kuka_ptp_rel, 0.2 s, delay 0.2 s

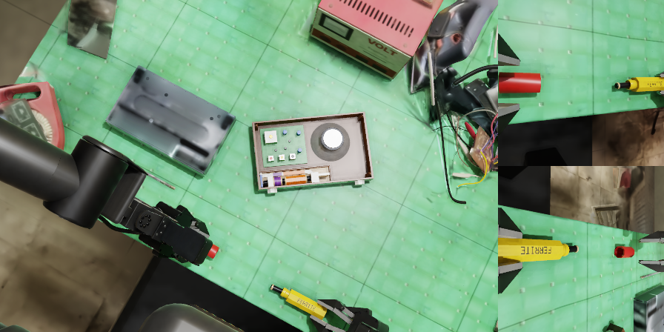R joints -15 -61 81 -92 -14 -18 22, 167 -144 21, -1 79 -61, 100 1 0, 25. L joints -62 61 -127 -124 30 25 -1, 167 133 51, 0 -50 -86, -100 1 0, 39. Camera 202 35 1059, 14 8 -99, 48 -88 0

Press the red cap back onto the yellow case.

R: GRIP(0.0)
L: PTP_REL {A1 1.45, A2 -1.75, A3 0.38, A4 2.62, A5 0.13, A6 -1.12, A7 0.41}
L: GRIP(40.2)
